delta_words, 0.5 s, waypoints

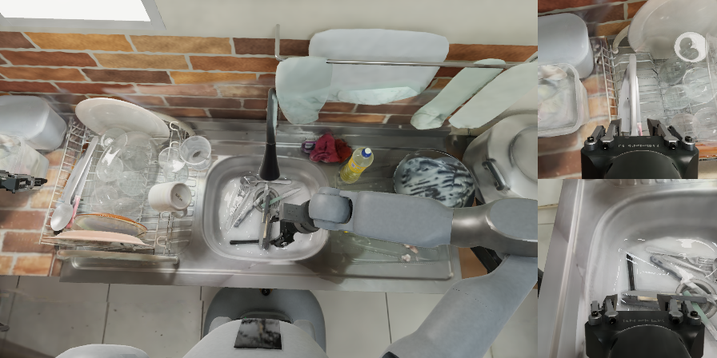R 5 990 131, -46 88 -6, 3 8 100, 60. L -572 758 231, 6 95 32, 98 0 -18, 40. Camera 1127, 0 96 29, 100 0 0

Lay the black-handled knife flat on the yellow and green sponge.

R left 55 down 77 near 9 ccw 4 tipright 4 close 28 L right 0
